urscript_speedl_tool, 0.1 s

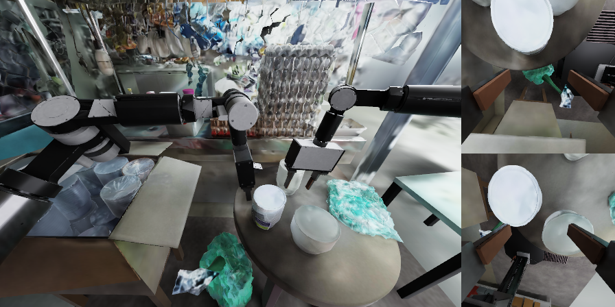R 230 391 390, -15 99 -1, 99 15 7, 74. L 53 390 377, 16 99 1, 8 0 -100, 74. Base. Camera 450, 0 55 83, 100 0 0

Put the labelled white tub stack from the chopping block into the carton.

speedl(in_tool([0.000, 0.000, 0.000, 0.00, 0.00, 0.00]), a=5) # right
rq_move(0) # right
speedl(in_tool([0.000, 0.000, 0.000, 0.00, 0.00, 0.00]), a=5) # left
rq_move(0) # left
set_base([0.043, -0.025, 0.00])
